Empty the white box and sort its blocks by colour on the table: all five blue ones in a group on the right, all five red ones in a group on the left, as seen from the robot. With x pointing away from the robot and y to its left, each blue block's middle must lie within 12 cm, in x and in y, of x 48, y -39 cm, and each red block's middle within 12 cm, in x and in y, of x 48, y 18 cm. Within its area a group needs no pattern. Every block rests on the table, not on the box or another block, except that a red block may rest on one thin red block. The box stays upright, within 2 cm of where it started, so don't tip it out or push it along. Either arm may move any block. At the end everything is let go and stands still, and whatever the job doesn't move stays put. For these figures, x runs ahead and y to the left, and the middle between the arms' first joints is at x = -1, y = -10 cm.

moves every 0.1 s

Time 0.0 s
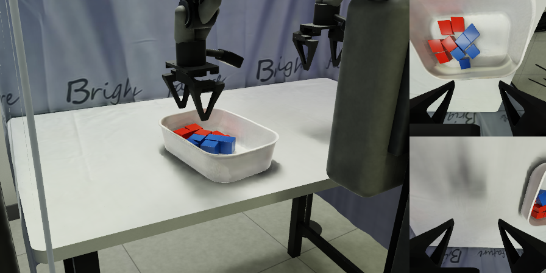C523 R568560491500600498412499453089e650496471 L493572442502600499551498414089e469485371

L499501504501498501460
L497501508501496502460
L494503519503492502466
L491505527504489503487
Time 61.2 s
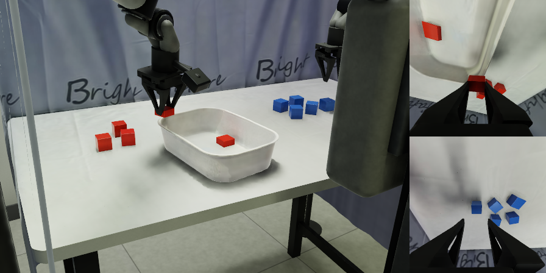C523 R588578528500600500407500462047e640494477 L474578460494599510435504424029e467492376

L441510474499486501490
L447518477499486501490
L456525478498487501490
L468529485498489501490
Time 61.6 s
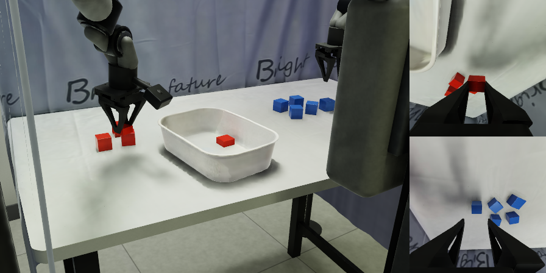C523 R589578528500600500407500462047e640494477 L453586450490599506451500413029e467492372

L477530492499491501490
L490527499500495500490
L497524501
L499515504
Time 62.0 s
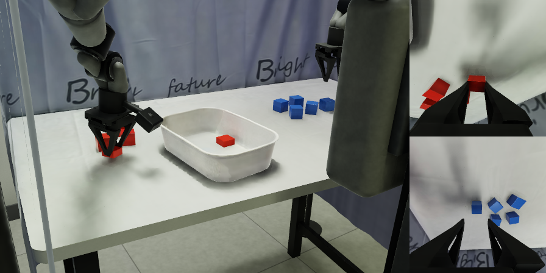C523 R589578528500600500407500462047e640494477 L449597448490599504456499410029e467498374

L498510504
L498503504
L497499503
L498499502
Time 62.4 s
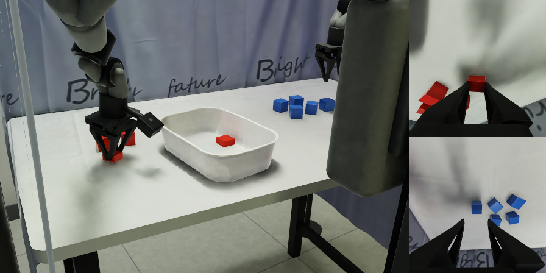C523 R589578528500600500407500462047e640494477 L449599448490599504456499410029e467499375

L498499503
L498499503
L498499502
L499499502
L499499502
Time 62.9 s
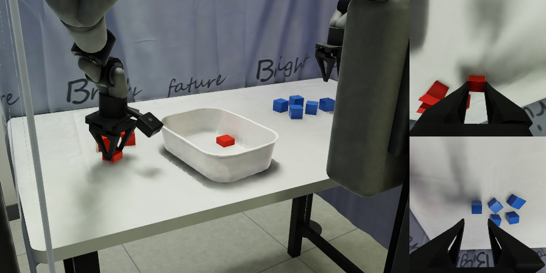C523 R589578528500600500407500462047e640494477 L449599449490599504457499410029e467499375

L499499501
hold
hold
L499499500500500500520
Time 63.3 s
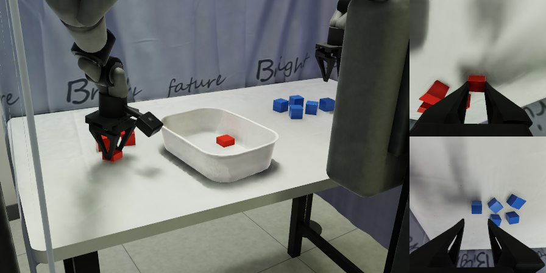C523 R589578528500600500407500462047e640494477 L449599449490599505457500410031e467499375

L499499500500500500520
L500499500500500500515
hold
L501494500
L501488500
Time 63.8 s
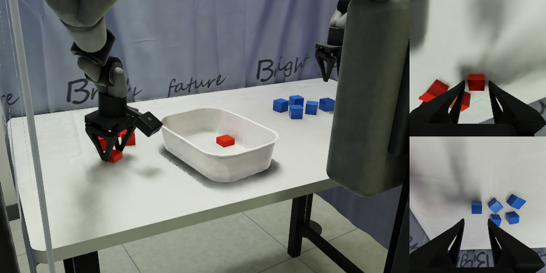C523 R589578528500600500407500462047e640494477 L448598449490599505457500410047e467499375

L506477501500496499500
L511467502500493498500
L529465507500485496500
L542467510499478495500
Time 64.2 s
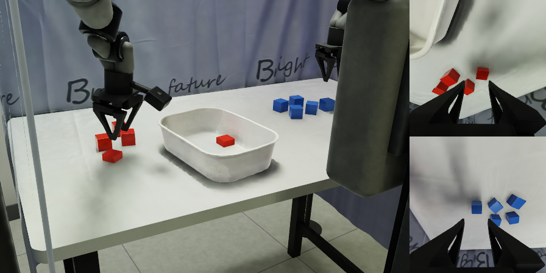C523 R589578528500600500407500462047e640494477 L455586452492600505473502404047e468492372

L558475513499475493500
L563480516500474492500
L567487516499474491500
L570491518499474491500
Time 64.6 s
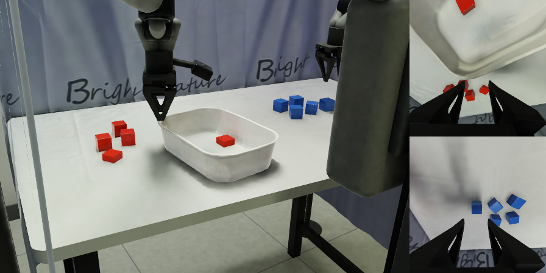C523 R589578528500600500407500462047e640494477 L478579459500600504513504401047e468493375

L572496519500475491500
L573500518500475490500
L567506516500480491500
L562513514500484492500
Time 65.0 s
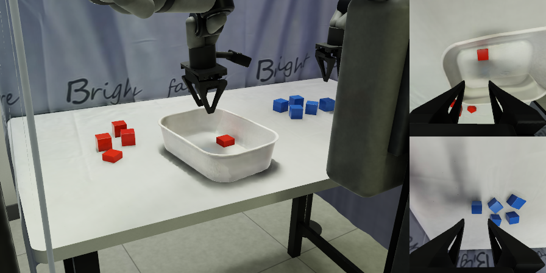C523 R589578528500600500407500462047e640494477 L502579466507600507546502411047e469504387

L542522507499492495500
L526527503499498497500
L508524498
L503517498
